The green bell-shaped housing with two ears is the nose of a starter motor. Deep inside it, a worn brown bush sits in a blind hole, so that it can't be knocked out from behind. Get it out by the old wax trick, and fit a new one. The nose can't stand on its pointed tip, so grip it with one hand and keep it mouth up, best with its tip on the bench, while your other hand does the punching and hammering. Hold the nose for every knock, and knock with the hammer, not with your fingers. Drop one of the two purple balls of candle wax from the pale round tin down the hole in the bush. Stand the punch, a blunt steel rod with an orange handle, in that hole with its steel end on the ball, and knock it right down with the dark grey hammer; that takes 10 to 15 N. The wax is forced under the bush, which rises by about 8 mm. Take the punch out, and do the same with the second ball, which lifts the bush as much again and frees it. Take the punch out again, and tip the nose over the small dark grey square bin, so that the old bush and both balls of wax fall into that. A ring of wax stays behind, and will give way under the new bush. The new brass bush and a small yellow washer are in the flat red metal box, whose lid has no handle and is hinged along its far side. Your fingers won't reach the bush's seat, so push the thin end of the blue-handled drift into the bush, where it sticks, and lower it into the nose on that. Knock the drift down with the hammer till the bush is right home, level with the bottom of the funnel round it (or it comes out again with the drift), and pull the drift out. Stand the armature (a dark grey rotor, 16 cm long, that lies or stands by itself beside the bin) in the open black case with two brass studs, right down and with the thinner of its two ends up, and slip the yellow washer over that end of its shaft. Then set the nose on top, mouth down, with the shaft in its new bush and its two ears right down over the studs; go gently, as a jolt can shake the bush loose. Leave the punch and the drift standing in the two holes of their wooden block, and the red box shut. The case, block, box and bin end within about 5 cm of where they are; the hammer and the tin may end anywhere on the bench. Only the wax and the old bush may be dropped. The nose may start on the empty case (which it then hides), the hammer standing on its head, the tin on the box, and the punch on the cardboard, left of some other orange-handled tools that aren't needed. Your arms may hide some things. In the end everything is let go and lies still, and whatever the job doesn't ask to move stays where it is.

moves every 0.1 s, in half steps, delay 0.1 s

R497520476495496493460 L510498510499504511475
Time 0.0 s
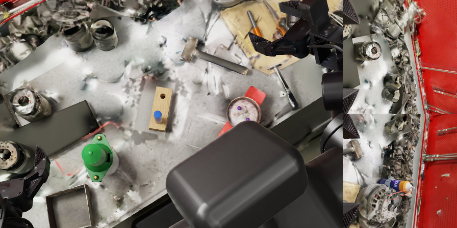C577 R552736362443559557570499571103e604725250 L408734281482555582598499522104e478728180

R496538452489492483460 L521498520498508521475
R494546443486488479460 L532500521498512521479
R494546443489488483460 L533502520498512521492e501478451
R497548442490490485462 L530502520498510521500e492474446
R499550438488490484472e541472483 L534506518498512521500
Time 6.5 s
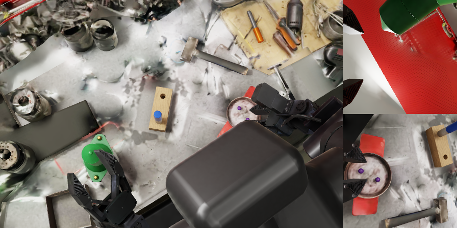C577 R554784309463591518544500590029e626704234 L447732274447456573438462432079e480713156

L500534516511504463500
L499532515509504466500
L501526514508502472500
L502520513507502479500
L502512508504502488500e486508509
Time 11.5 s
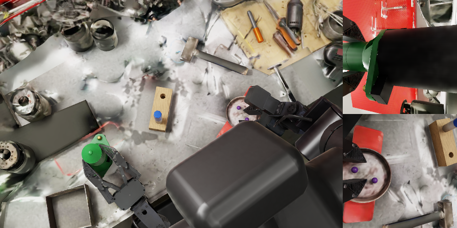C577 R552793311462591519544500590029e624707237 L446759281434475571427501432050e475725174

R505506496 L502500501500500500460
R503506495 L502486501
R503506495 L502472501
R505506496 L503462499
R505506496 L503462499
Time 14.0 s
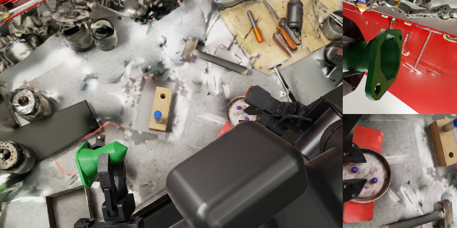C577 R552793311462591519544500590029e624707237 L460747280486467593482408465050e470711154

R503506495 L514510496488502535490e513490489
R503506495 L512510495488502535490
R505506496 L513514498488502535490
R505506496 L513512498488502535490
R503506495 L514516499488502535490
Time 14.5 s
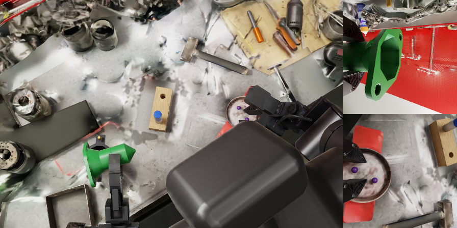C577 R552793311462591519544500590029e624707237 L464750279498475597513404476050e470709152

R503506495 L515516497488504535490
R505506496 L514520499487504536490
R505506496 L513518498487502536490e512496495
R503506495 L513520500488502535490e518498496
R503506495 L511522501491500534490
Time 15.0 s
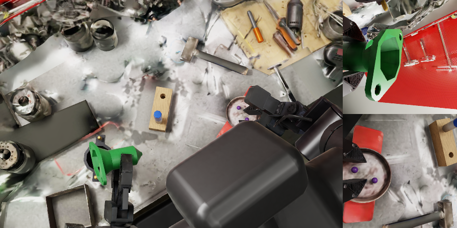C577 R552793311462591519544500590029e624707237 L468755279508487599544411485050e471708151

R505506496 L511524501490500536490
R505506496 L512526502490502536490
R503506495 L516526504490502536490
R503506495 L515530506490502536490
R505506496 L514530508491502534490
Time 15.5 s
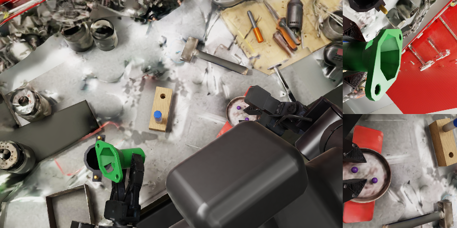C577 R552793311462591519544500590029e624707237 L472762280512500599571430492050e474709152

R505506496 L513532509490500536490
R503506495 L515532510492500536490
R503506495 L514534512493502535490
R505506496 L513538514493502535490
R505506496 L514538516495502536490e528518520
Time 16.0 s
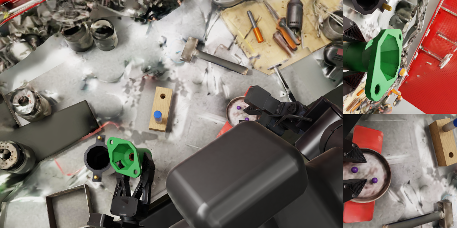C577 R552793311462591519544500590029e624707237 L476772282512514598590457495050e477712154

R503506495 L516540517495500536490e531520523
R503506495 L508542520495498536490
R505506496 L511544522495500536490
R505506496 L511542522494500533490
R503506495 L508524515496500520490
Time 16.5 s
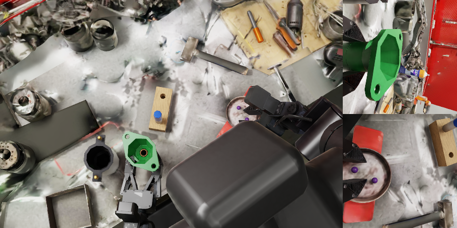C577 R552793311462591519544500590029e624707237 L481784286508523597599489495050e481716160

R503506495 L503522511498500512490
R505506496 L504526509499500511490e484514517
R505506496 L504522509500498509490e482514517
R503506495 L505516507500502509490
R503506495 L503514504
